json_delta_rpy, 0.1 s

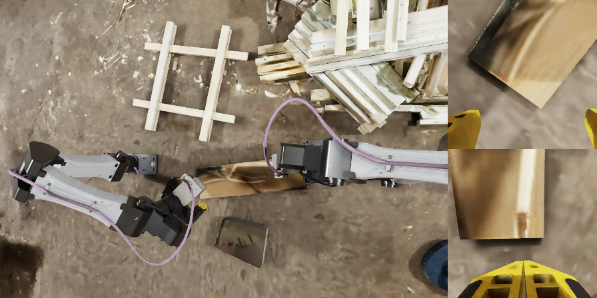R 11 -189 75, -3 24 -97, 99 14 0, 0. L -91 141 68, 21 -23 -95, -71 -70 2, 77. Camera 4 -199 883, 5 29 -96, 1 -96 -29

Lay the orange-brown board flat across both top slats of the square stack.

{"left": {"grip": 0.80}}
